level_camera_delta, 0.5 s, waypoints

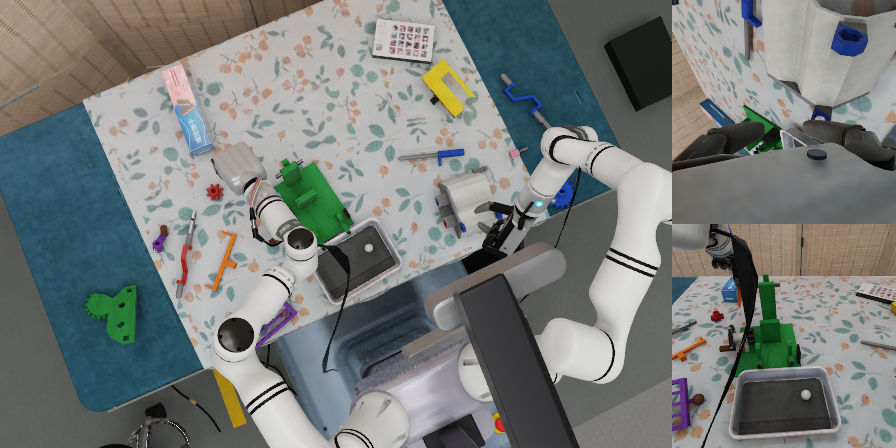R 315 1265 151, -66 65 38, 27 68 -68, 30, tips -11 71 130, -10 124 137, -17 87 82, -34 86 77, -53 91 74. L -185 1258 255, 2 100 3, -56 -1 83, 15, tips -5 76 132, -3 116 139, 7 85 85, 25 87 81, 44 93 78. Camera 1385, 0 99 11, 100 0 0

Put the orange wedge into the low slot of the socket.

R498524473488503499507t500500500i500500500 L507589487497504502485t500500500i500500500
